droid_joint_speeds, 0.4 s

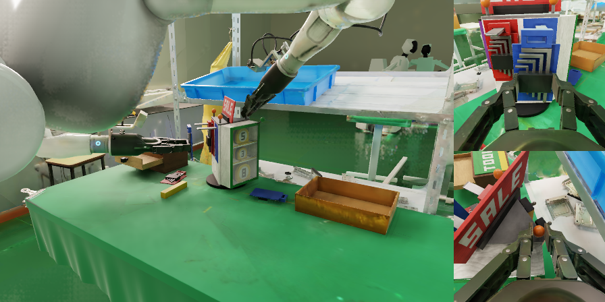R joints 118 -41 -90 77 -54 -50 32, 506 -53 248, 30 69 -65, 94 -35 6, 16. L joints -25 37 60 -71 -25 60 85, 348 86 151, 68 -73 -7, -73 -68 -2, 46. Camera -435 -534 422, 82 49 -28, 51 -86 0

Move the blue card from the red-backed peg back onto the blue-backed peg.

[0.00, 0.00, 0.00, 0.00, 0.00, 0.00, 0.00, 0.84, 0.05, 0.03, -0.02, -0.09, -0.01, -0.08, 0.09, 0.65]
